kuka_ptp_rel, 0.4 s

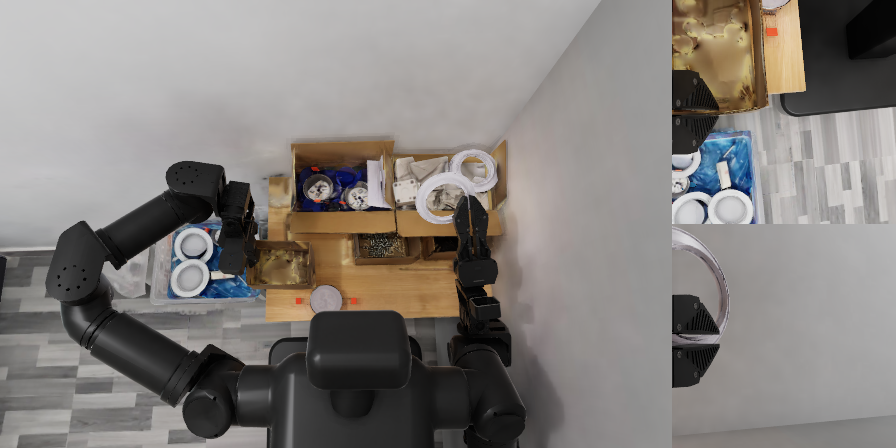R joints 42 -8 -10 -148 -9 -18 5, 367 -251 365, 87 13 47, 9 -99 10, 9. L joints 62 121 58 -109 10 -49 -85, 302 247 136, -20 2 -98, 10 100 0, 3. Camera 59 19 1176, 31 1 -95, -1 -100 -1

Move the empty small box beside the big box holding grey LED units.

R: GRIP(0.0)
L: PTP_REL {A1 5.14, A2 6.84, A3 1.16, A4 6.64, A5 -3.39, A6 -0.31, A7 4.53}
L: GRIP(0.0)
